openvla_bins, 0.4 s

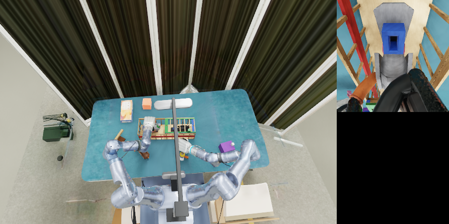R 120 256 1312, 12 55 83, -93 -23 28, 50, tips -41 87 122, -59 129 142, -43 77 79, -57 76 66, -73 78 57. L -108 114 1384, 43 46 78, 0 -86 51, 49, tips 16 88 127, 34 135 143, 30 84 80, 44 81 69, 59 84 56. Camera 1354, -2 -51 -86

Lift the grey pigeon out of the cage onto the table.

126 140 148 128 122 117 23 128 128 128 128 128 128 128 128 128 128 128 128 128 128 128 128 113 101 127 128 128 0 128 128 128 128 128 128 128 128 128 128 128 128 128 128 128
